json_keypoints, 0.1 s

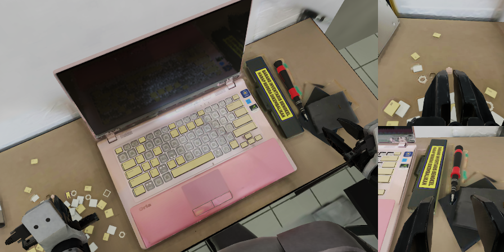R 132 -367 83, 93 -3 -37, -3 -100 -2, 33. L 286 162 54, 90 1 -44, 0 -100 -1, 5. Camera 70 -1 671, 33 -20 -92, -51 -86 0
{"right": {"points": [20.9, -363.5, 128.1, 133.1, -339.9, 83.5, 131.3, -393.2, 82.7]}, "left": {"points": [178.2, 161.1, 106.6, 286.0, 149.5, 53.7, 286.0, 174.3, 54.0]}}

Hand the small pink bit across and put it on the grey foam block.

{"right": {"points": [36.7, -344.6, 132.0, 136.1, -286.3, 88.8, 151.5, -338.4, 88.3]}, "left": {"points": [177.1, 154.7, 117.6, 276.7, 112.0, 64.9, 283.2, 132.7, 64.8]}}
